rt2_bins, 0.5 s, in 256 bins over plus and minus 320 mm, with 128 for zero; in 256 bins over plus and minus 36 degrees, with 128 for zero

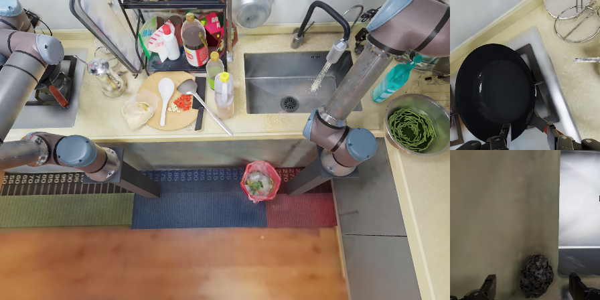R 577 -735 50, 0 4 -100, -2 100 4, 87. L 366 696 291, 15 39 -91, -32 -85 -42, 46. Camera -292 -25 1095, 31 0 -95, -2 -100 -1

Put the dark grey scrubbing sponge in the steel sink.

0 129 128 126 129 128 127 1 128 128 128 128 128 128 124
